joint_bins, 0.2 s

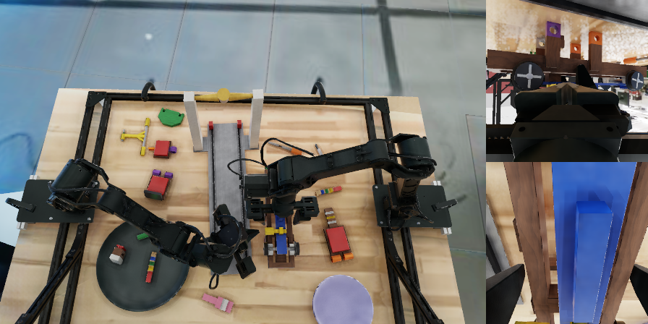R joints 2 108 75 -56 -15 89, -59 -117 68, -26 -1 -97, 2 -100 0, 78. L joints -17 119 67 17 -43 -26, -95 -48 91, 38 -81 -44, 90 44 -2, 0. Camera -307 -1 1037, 40 -1 -92, 1 -100 2

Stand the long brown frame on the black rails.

129 129 125 132 128 129 252 128 128 128 128 128 128 0
